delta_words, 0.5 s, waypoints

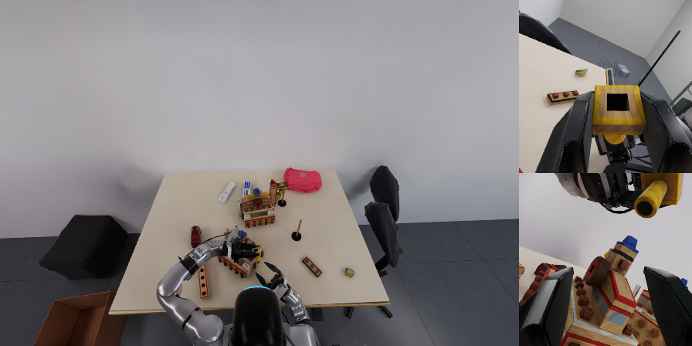R 16 857 293, -76 -41 50, 65 -50 58, 51. L -7 760 327, 100 4 -3, -1 -43 -90, 31. Camera 1004, 0 72 70, 100 -1 0

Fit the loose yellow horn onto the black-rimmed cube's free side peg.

R left 2 up 2 near 1 tipleft 1 open 1 L left 13 down 19 near 6 tipnear 15 ccw 15 tipright 20 close 31
